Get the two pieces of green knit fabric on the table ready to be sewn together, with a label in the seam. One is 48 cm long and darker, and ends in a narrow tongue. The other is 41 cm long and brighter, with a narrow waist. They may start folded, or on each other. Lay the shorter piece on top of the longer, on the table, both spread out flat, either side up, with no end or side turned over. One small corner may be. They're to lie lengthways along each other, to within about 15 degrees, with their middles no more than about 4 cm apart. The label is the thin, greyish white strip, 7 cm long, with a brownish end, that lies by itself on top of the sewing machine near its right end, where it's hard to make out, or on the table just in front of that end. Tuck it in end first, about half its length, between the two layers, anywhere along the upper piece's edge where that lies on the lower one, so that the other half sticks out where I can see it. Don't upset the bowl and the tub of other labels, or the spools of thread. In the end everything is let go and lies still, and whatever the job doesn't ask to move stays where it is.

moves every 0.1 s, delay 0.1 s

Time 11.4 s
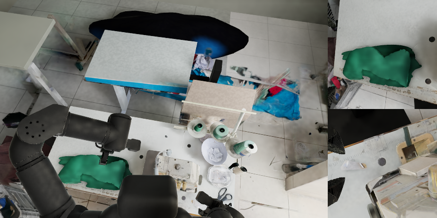C563 R550828269474595516554500584044e568722185 L423759326461592505492502400095e404643306

R498508503
R498510503501501500500
R498511503
R498510502e505504506
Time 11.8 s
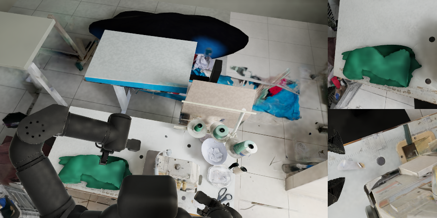C563 R549831270474595517555500584044e568724186 L423759326461592505492502400095e404643306

R498508503e506504506
R499508502
R499507502
R499504502
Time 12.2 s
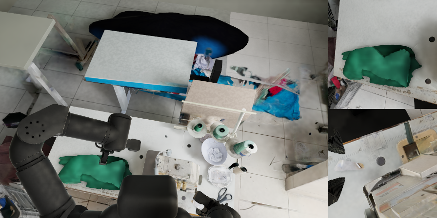C563 R549834270474595517555500584044e569725188 L423759326461592505492502400095e404643306

R499504503
R499505503
R499505502
R499505502
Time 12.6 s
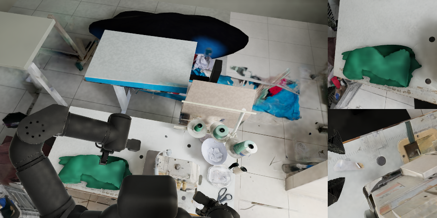C563 R548836270474595517555500584044e568726188 L423759326461592505492502400095e404643306

R499505502
R499504502
R499504502
R499504503
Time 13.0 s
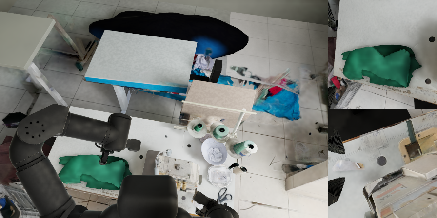C563 R548838270474595517555500584044e568727189 L423759326461592505492502400095e404643306

R499504503
R498504503
R498505502e504502504
R499504502e505502504
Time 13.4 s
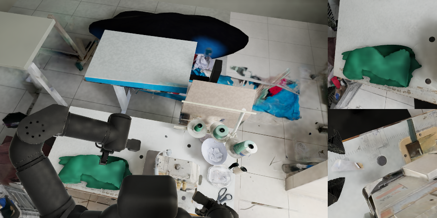C563 R547840270474595517555500583044e568728190 L423759326461592505492502400095e404643306

R501504501
R500503502
R500501502
R500500502
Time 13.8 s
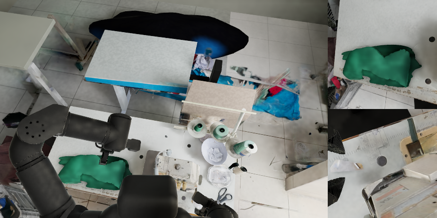C563 R548841270474595517555500584044e569728191 L423759326461592505492502400095e404643306

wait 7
R500504501
R499508501500501500500
R497509500
R496509500500501500500
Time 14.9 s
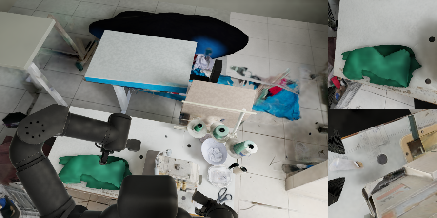C563 R548843271475595518555499583044e569729192 L423759326461592505492502400095e404643306

R497507500
R497506500499501501500
R498506501
R498505501
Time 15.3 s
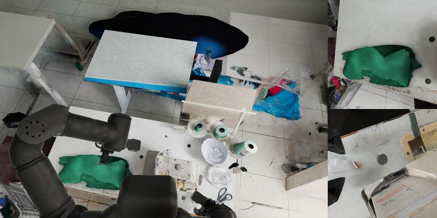C563 R547846271475595517557500582044e567731193 L423759326461592505492502400095e404643306

R497505500
R498505500500501500500
R498504500
R497504500e504500503
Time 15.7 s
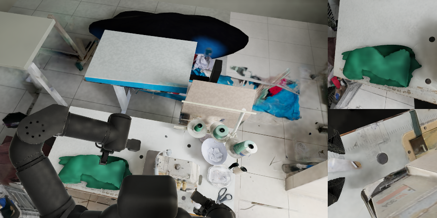C563 R547848271475595518557500582044e567732194 L423759326461592505492502400095e404643306

R498505500e505500503
R500504499
R499503499
R499504499
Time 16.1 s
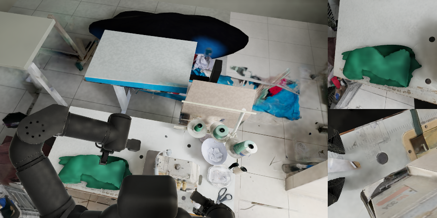C563 R547850271475595518557500582044e568732195 L423759326461592505492502400095e404643306

R499504500
R499506499
R500500500
R500500500
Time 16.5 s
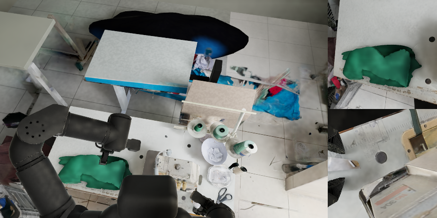C563 R546849272475595518557500582044e568733195 L423759326461592505492502400095e404643306

R500497499
R499495500
R500498499
R501500497
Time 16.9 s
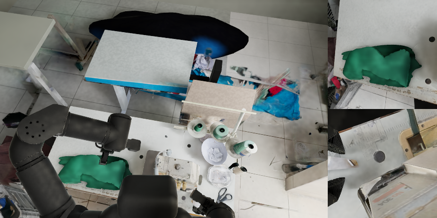C563 R546848273474595518557500582044e568732195 L423759326461592505492502400095e404643306

R501500497
R501501496
R501502495
R501503495
R501503494
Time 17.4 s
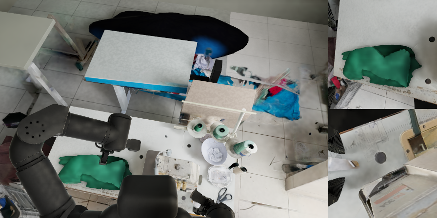C563 R546849272475595518557500582044e568732195 L423759326461592505492502400095e404643306

R501503495
R500502496
R500503497
R500504498
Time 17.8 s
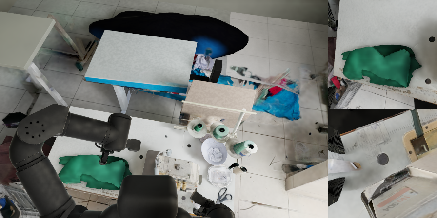C563 R547850271475595518557500582044e568732194 L423759326461592505492502400095e404643306

R500502498500500500495
R500500497500501500495
R500500497500501500495
R501501498500500500492
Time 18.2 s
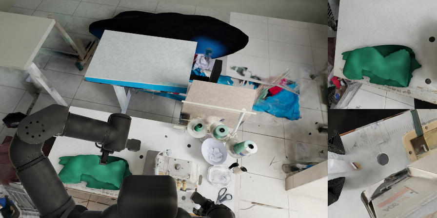C563 R546850271474595518558500582041e568732194 L423759326461592505492502400095e404643306

R501501498500500500492
R501501498500500499492
R502502498499500499492
R502502499499500499492
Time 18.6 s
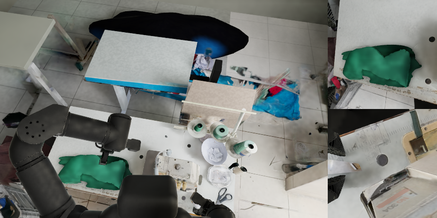C563 R546849271474595518557500582035e568732194 L423759326461592505492502400095e404643306

R502501499500501499492
R502500498500500500492
R501500498500500500492e504500502
R502500498500500499492
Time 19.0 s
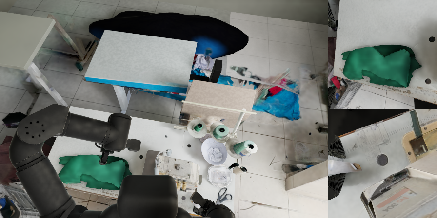C563 R546849271474595519558500582026e568731194 L423759326461592505492502400095e404643306

R501501498500500499492
R502501499500500499492
R502501499500500499492
R502501499500500500495
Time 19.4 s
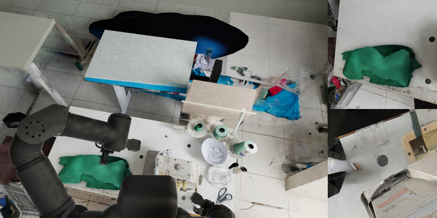C563 R546849270474595518557500582022e569731194 L423759326461592505492502400095e404643306

R502501499500500500495
R502501499500500499506
R502501499
R502501499
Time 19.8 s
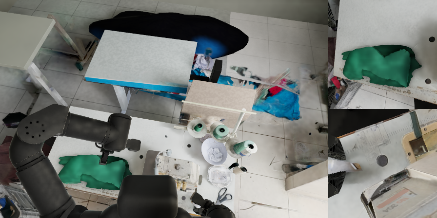C563 R546849270474595519557499582022e569731193 L423759326461592505492502400095e404643306

R502501499
R502501499
R503495499
R504489499
R502485500
R502485499
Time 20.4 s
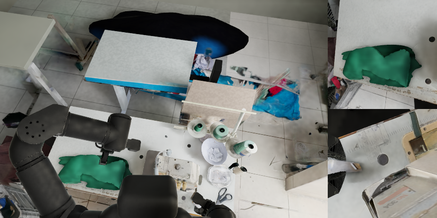C563 R547845270475595519558499582022e569729192 L423759326461592505492502400095e404643306

R502485499
R502485499
R502485499
R502488499
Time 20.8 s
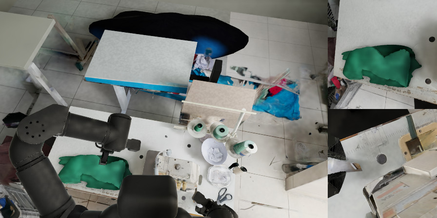C563 R548840271475595519558499582022e570727190 L423759326461592505492502400095e404643306

R502488500
R501487501
R501485503
R501485502
